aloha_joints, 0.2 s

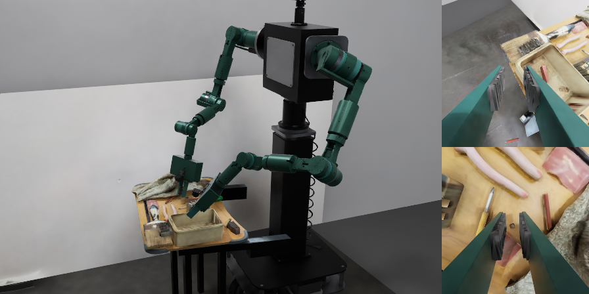R joints -72 89 68 -63 7 63 5, 429 -140 57, 24 13 -96, 51 -86 1, 17. L joints 62 65 -31 -82 -12 45 -42, 488 233 160, 53 -35 -77, -55 -84 0, 25. Camera 900 1677 966, -32 -88 -34, -94 34 0
[1.087, 1.141, -0.543, -1.430, -0.205, 0.788, -0.725, 0.31, -1.252, 1.547, 1.181, -1.097, 0.127, 1.101, 0.086, 0.21]

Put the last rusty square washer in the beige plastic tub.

[1.089, 1.135, -0.545, -1.429, -0.207, 0.780, -0.723, 0.31, -1.237, 1.564, 1.187, -0.969, 0.122, 1.000, 0.064, 0.20]
